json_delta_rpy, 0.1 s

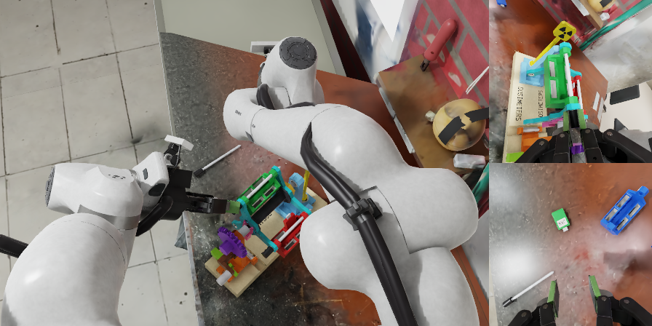R 753 -177 128, 33 6 -94, -6 -99 -9, 43. L 485 -36 224, -6 -85 -52, -59 -39 71, 12. Camera 2 62 1208, 50 -13 -86, -25 -97 0

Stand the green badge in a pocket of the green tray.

{"right": {"position": {"x": 10.4, "y": 1.3, "z": -8.7}, "rotation": {"roll": -0.8, "pitch": -1.4, "yaw": 2.5}, "grip": 0.50}, "left": {"grip": 0.00}}
